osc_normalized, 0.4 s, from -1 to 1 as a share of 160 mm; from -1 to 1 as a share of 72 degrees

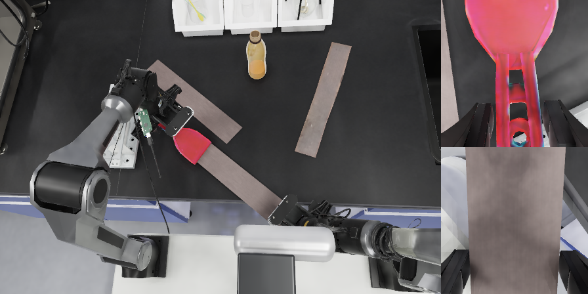R 71 -83 1, 13 19 -97, 80 -60 -1, 64. L 328 260 88, 7 7 -100, -80 60 -1, 35. Camera -20 -9 834, 34 14 -93, 4 -99 -14

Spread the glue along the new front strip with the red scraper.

[0.000, 0.000, 0.000, 0.000, 0.000, 0.000, 0.51, 0.001, 0.006, 0.143, -0.034, -0.085, -0.003, 1.00]
